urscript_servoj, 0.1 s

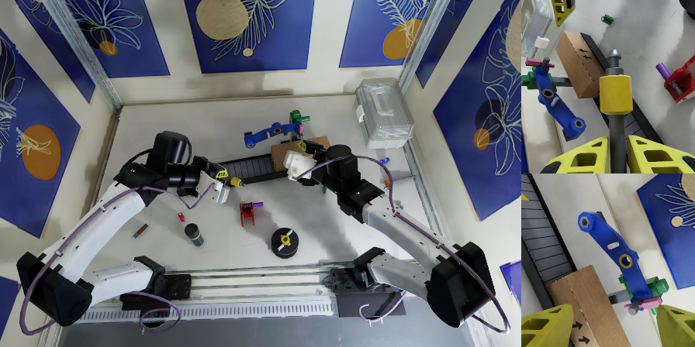R joints 29 57 35 2 -5 -55, 304 -121 228, 77 52 -36, 58 -34 74, 54. L joints -30 64 59 -41 25 89, 232 88 243, 32 -69 -65, -65 34 -68, 10. Camera -196 -23 941, 53 1 -85, -3 -100 -3
servoj([0.5137, 0.9924, 0.6138, 0.0290, -0.0863, -0.9524]) # right
rq_move(106) # right
servoj([-0.5272, 1.1099, 1.0281, -0.7195, 0.4395, 1.5457]) # left
rq_move(228) # left

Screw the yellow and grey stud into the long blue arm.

servoj([0.6458, 1.0131, 0.5217, 0.2562, -0.0547, -1.1121]) # right
servoj([-0.5215, 1.0903, 1.0202, -0.7312, 0.4789, 1.5681]) # left
rq_move(255) # left
